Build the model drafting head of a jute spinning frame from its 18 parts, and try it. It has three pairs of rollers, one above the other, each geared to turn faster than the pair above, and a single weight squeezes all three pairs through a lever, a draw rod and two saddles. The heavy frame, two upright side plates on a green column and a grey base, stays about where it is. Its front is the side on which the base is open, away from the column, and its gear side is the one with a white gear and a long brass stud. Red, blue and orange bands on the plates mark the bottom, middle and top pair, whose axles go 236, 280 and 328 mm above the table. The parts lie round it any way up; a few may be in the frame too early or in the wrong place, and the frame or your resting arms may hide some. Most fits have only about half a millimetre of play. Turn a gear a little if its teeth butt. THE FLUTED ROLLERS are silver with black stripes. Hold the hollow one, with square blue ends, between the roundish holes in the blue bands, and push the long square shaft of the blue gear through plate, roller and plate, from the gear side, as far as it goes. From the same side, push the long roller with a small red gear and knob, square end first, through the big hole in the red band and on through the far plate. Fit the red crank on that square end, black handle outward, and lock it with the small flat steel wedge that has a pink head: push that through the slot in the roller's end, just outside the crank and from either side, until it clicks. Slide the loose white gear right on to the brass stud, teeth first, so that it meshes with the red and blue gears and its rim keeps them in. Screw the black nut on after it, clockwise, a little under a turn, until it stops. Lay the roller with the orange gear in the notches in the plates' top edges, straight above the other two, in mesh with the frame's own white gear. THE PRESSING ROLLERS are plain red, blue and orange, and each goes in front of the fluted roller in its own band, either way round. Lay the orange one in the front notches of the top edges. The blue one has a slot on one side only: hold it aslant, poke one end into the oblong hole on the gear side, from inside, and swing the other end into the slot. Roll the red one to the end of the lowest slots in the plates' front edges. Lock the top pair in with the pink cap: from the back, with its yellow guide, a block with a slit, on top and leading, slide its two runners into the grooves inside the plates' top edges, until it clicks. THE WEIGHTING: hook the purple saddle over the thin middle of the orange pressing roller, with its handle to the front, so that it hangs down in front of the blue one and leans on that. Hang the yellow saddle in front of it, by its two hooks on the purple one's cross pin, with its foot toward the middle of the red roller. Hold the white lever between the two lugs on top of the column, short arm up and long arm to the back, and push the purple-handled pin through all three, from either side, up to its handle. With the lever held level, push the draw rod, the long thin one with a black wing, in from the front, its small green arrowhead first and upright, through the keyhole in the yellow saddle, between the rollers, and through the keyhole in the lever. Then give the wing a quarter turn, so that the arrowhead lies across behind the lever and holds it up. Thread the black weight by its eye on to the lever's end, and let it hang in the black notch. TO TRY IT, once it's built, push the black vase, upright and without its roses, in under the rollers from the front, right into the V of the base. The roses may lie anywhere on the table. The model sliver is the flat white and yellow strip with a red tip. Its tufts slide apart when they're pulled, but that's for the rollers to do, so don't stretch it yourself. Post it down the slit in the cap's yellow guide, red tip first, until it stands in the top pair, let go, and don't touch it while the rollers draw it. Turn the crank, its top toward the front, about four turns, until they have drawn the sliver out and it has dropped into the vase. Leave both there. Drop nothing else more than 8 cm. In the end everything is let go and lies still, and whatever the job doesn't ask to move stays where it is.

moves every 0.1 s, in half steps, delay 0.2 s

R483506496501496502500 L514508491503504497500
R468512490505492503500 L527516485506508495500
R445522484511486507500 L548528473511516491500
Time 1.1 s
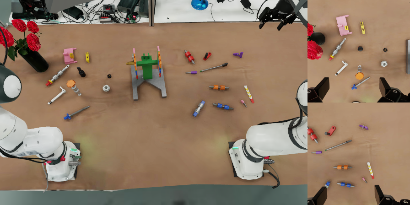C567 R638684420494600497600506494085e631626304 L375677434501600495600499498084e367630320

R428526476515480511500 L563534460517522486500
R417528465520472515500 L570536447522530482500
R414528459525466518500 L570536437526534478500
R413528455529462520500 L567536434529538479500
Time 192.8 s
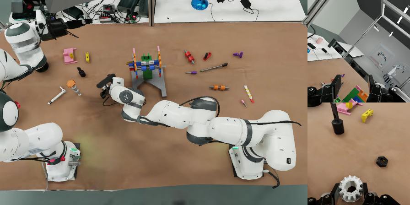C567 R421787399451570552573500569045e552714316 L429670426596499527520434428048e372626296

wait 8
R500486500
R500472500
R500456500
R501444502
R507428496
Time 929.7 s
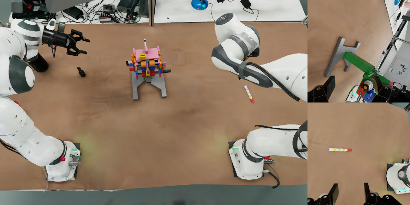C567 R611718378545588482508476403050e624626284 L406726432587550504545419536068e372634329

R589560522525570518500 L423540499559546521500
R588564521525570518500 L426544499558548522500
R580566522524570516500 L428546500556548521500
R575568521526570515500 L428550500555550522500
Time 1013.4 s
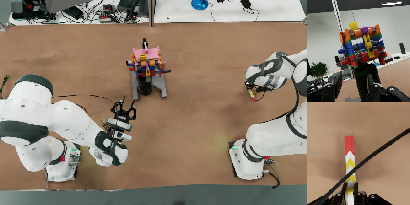C567 R655784393499600502402500478015e636631321 L467738358537485592591526468044e404635303

R504500492
R502502496
hold
hold
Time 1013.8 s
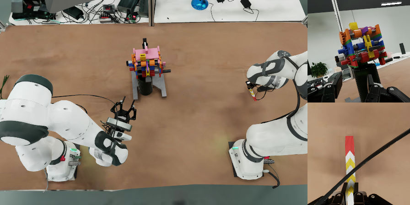C567 R655783392500600502403500477015e636630319 L467738358537485592591526468044e404635303

hold
R489490499497494497490
R474480500497486497490
R453464503497476497490
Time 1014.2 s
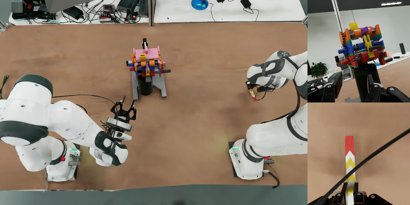C567 R655783392500600501403500476015e636630318 L467738358537485592591526468044e404635303

R437450503497468497490
R413430502496456495490
R397416498496446495490
R394410497496428493490
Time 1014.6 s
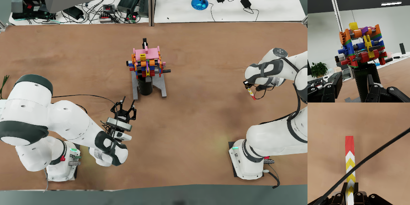C567 R647778392502600499407501463015e633628313 L467738358537485592591526468044e404635303

R399410498496414493490
R407412497495406491490
R409416500494404489490
R407414504494404489490
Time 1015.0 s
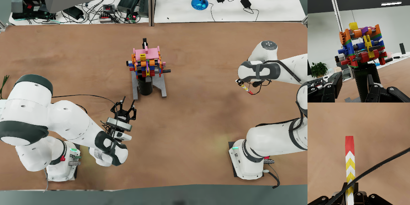C567 R630765391506600497429503430015e630626301 L467738358537485592591526468044e404635303

R404412507493402488490
R400408508490402488490
R397406510490402488490
R395404512490402485490
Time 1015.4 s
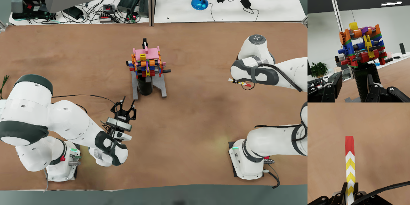C567 R616753390514599498470502405015e628626291 L467738358537485592591526468044e404635303

R394404513490402485490
R391404513489402483490
R388404512487402482490
R392410514486402480490
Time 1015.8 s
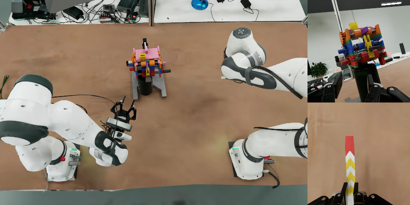C567 R601739389522598502519498402015e628626287 L467738358537485592591526468044e404635303

R397418513485402479490
R401424515484404477490
R399428516482404476490
R395430517481404474490
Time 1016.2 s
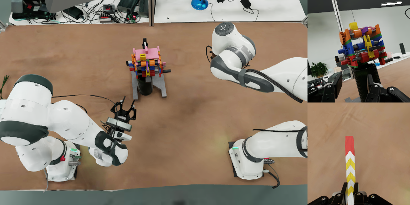C567 R587725389530595510562488422015e627626285 L467738358537485592591526468044e404635303

R388432518480404473490
R386436519480406470490
R386438519479406468490
R383438519479408465490
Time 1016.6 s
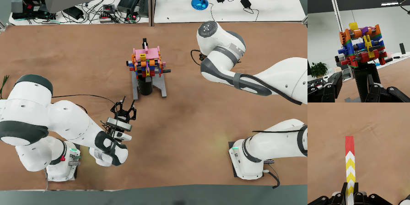C567 R574712389537591520588473460015e626626287 L467738358537485592591526468044e404635303

R378436519479408463490
R380440519479408463490
R383446516480410460490
R391452516480410457490
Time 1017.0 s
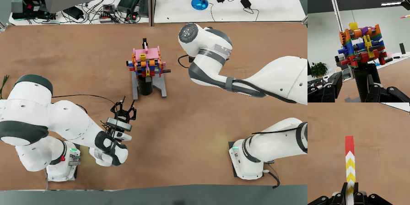C567 R561700389542584533589454504015e622626290 L467738358537485592591526468044e404635303

R394456513480412454490
R385452512482414453490
R376446510482414450490
R377448509484416446490
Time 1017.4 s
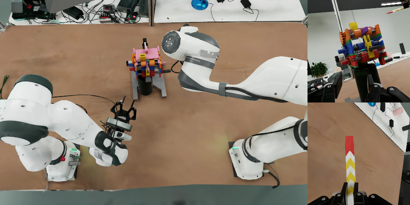C567 R549690390544576548565437542015e618626294 L467738358537485592591526468044e404635303

R381456508485418445490
R380460509485420442490
R378458510489422439490
R383462509490424435490
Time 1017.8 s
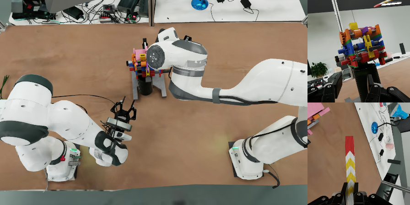C567 R534679390541565564523425562015e614627296 L467738358537485592591526468044e404635303

R387468508492426434490
R384472508495428431490
R380470509498430432490
R376474510501432429490
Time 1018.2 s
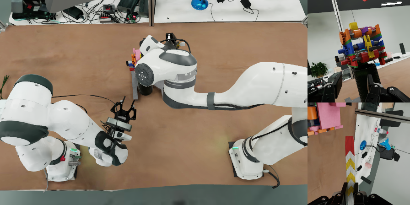C567 R521669390534551579474425561015e610628298 L467738358537485592591526468044e404635303

R372478512502432428490
R377490514508436425490
R382498518510438424490
R390510518516442422490
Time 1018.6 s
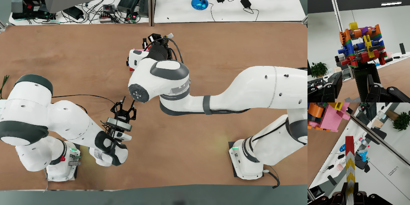C567 R508660390523534591431439540015e608629299 L467738358537485592591526468044e404635303

R400522518520444421490
R409540519524450423490
R417554519527454423490
R434572524523464437490
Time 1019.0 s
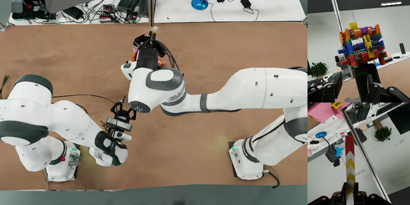C567 R495656392507514599406467512015e606630301 L467738358537485592591526468044e404635303

R449584527518472446490
R464582525509482461490
R470576523504486471490
R473566517497490481490
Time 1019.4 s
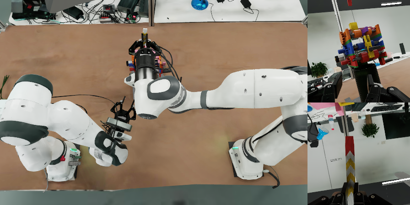C567 R489662394496498600400493496015e605630302 L467738358537485592591526468044e404635303

R474562516494492487490
R475552513492494491490
R476544512492494491490
R478540511492494494490
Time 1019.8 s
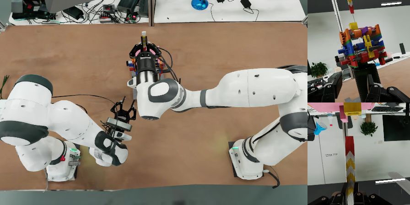C567 R488667395494496600400498494015e604631304 L467738358537485592591526468044e404635303

R478538511492494494490
R478538511492494494490
R478538511492494494490
R478538511492494494490
R479540509492494494490
R482534510492496494490
R488524507496498495490
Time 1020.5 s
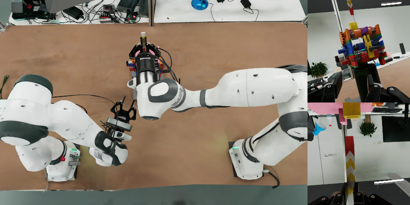C567 R487669396492497600400499492015e603631304 L467738358537485592591526468044e404635303

R488512505
R490508503
R491508502
R491508502
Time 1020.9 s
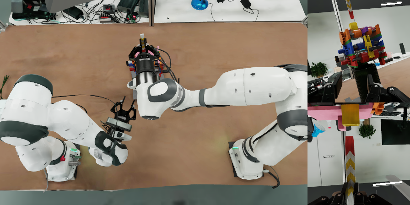C567 R487671396492498600400500492015e602631305 L467738358537485592591526468044e404635303

R491508502
R491508502
R491508502
R491506502
R491504502
R494502502
R494500502
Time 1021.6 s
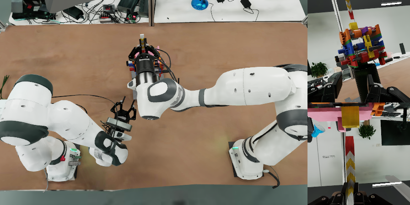C567 R486672397491498600400501491015e602631306 L467738358537485592591526468044e404635303

R494498502
R494498502
R494498502
R493498501
R493498501
R494500502
R496500501
R496500501
R496500501
R496500501
R496500501
R496500501
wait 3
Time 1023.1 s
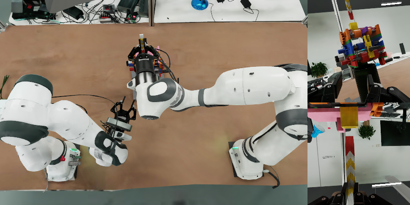C567 R486672397491499600400501491015e602632306 L467738358537485592591526468044e404635303

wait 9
R502504499
R502510499
R502516499
R502520499
R502522499
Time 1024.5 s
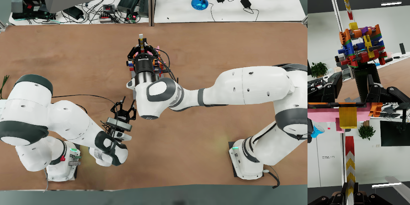C567 R485672397491499600400501491015e601632307 L467738358537485592591526468044e404635303

R503520497
R503520497
R505518496
R506518495
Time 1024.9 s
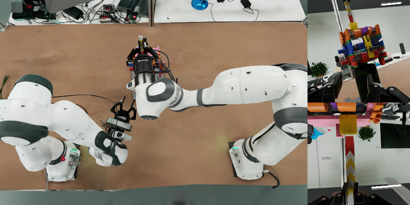C567 R485675397491501600400502491015e601632307 L467738358537485592591526468044e404635303

R507518496
R509514495
R509508495504500505490
R509504495504500507490
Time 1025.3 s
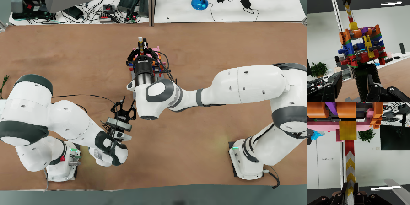C567 R484678397491501600400503491015e600633308 L467738358537485592591526468044e404635303

R509502495504500507490
R509502495504500507490
R509502495504500507490
R509502495505500506490
R509502495505500506490
R509502495504500507490
R509502495504502507490
R509502495504502507490
R509502495504502507490
R509502495502502506490
R512504493505502509490
R515508490506502511490
R514512491506502508490
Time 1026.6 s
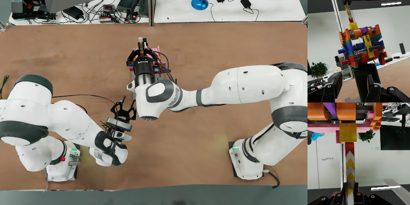C567 R485678397491501600400502491015e600633308 L467738358537485592591526468044e404635303

R512516493505502506490
R508516494
R505514493
R505510493
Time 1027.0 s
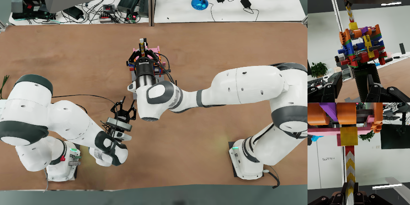C567 R486680397491500600400500491015e600633308 L467738358537485592591526468044e404635303

R505506493
R505502493
R506500492
R506500495
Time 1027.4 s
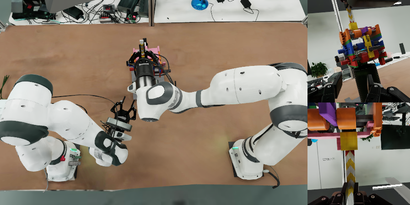C567 R485681397492500600400500492015e599633309 L467738358537485592591526468044e404635303

R505500496
R504498499
R504498499
R504498499
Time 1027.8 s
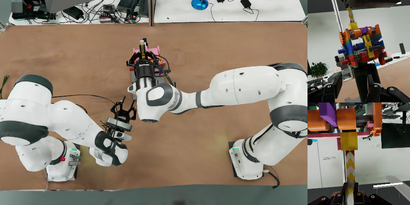C567 R486681397492499600400499492015e599633309 L467738358537485592591526468044e404635303

R504498499
R504498499
hold
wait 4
R500502500499498498490
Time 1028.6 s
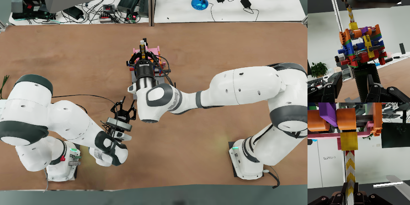C567 R486681397492498600400498492015e599633309 L467738358537485592591526468044e404635303

R500506500499498496490
R498510501
R497514503
R497516503
R498520504
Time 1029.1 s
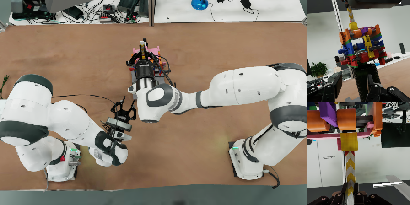C567 R486682396491498600400499491015e599633309 L467738358537485592591526468044e404635303

R498524504
R498528504
R498530504
R498530504
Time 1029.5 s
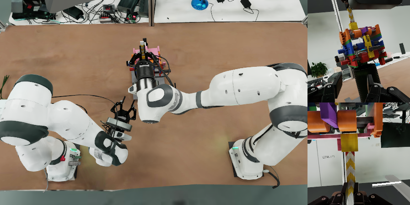C567 R486682396491497600400500491015e599633309 L467738358537485592591526468044e404635303

R498526504
R498520504
R498516504
R500514503
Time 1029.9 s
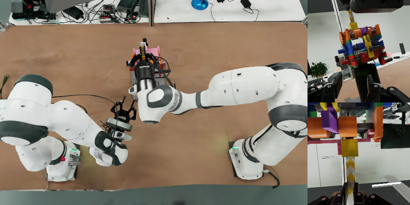C567 R486685396491498600400500491015e598634309 L467738358537485592591526468044e404635303

R500512503
R500508503
hold
hold
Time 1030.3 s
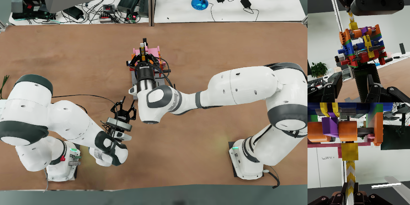C567 R486686397491498600400501491015e598634310 L467738358537485592591526468044e404635303

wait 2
R498504501
R498506501
R498510501
R498510501
R498508501
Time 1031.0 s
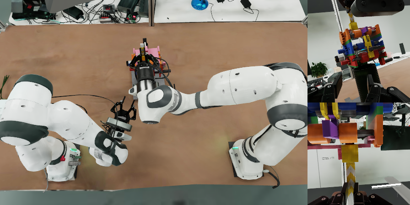C567 R486687397491499600400500491015e597634310 L467738358537485592591526468044e404635303

R498504501
hold
hold
hold
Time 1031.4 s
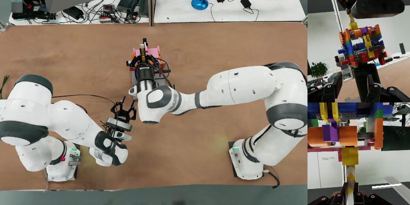C567 R486688397491499600400500491015e597634310 L467738358537485592591526468044e404635303

R500498500
R502494499
R502494499500500500525
R502494499500500500525
R502494499500500500525
R500494497500500500516
